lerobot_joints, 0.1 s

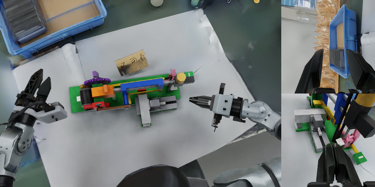R joints -20 -91 63 -2 52 -49 25, 217 -175 86, 49 78 -39, 87 -48 14, 0. L joints -87 94 -95 3 -13 -23 8, 377 192 185, 82 -51 -26, -31 -2 -95, 36. Camera 155 4 824, 17 -5 -98, -30 -95 0
{"right_j1.pos": -20.3, "right_j2.pos": -90.5, "right_j3.pos": 62.8, "right_j4.pos": -1.6, "right_j5.pos": 52.0, "right_j6.pos": -49.2, "right_j7.pos": 24.8, "right_grip.pos": 0, "left_j1.pos": -86.6, "left_j2.pos": 93.8, "left_j3.pos": -94.6, "left_j4.pos": 2.7, "left_j5.pos": -12.7, "left_j6.pos": -23.4, "left_j7.pos": 8.1, "left_grip.pos": 44}

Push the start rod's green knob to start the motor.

{"right_j1.pos": -20.6, "right_j2.pos": -90.5, "right_j3.pos": 62.3, "right_j4.pos": 1.7, "right_j5.pos": 54.5, "right_j6.pos": -49.9, "right_j7.pos": 27.0, "right_grip.pos": 0, "left_j1.pos": -86.6, "left_j2.pos": 93.8, "left_j3.pos": -94.6, "left_j4.pos": 2.7, "left_j5.pos": -12.7, "left_j6.pos": -23.4, "left_j7.pos": 8.1, "left_grip.pos": 44}
